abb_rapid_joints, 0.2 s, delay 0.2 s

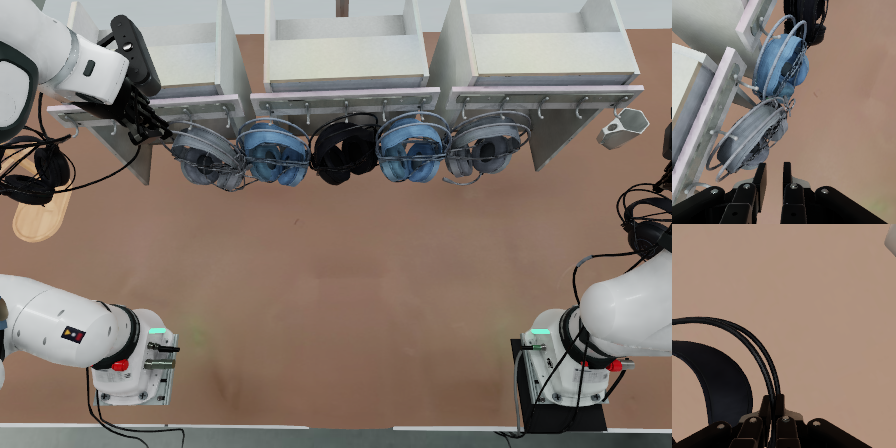R joints -7 29 -33 -122 19 134 -114, 395 -865 38, -16 8 -98, 87 -45 -18, 8. L joints -19 -46 -5 -139 -13 107 44, 318 333 446, 15 -24 -96, -91 -42 -4, 18. Camera -92 16 1048, 36 1 -93, 0 -100 -1
T_ROB_R: MoveAbsJ [-6.9,28.9,-33.1,-121.9,18.7,134.5,-114.4], vmax, fine, tool0;
T_ROB_R: g_MoveTo 8.4;
T_ROB_L: MoveAbsJ [-19.2,-46.4,-5.3,-138.8,-12.8,106.6,44.4], vmax, fine, tool0;
T_ROB_L: g_MoveTo 17.8;

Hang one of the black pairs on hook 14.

T_ROB_R: MoveAbsJ [-6.8,28.7,-33.2,-121.6,18.5,134.0,-114.4], vmax, fine, tool0;
T_ROB_R: g_MoveTo 0.0;
T_ROB_L: g_MoveTo 17.7;
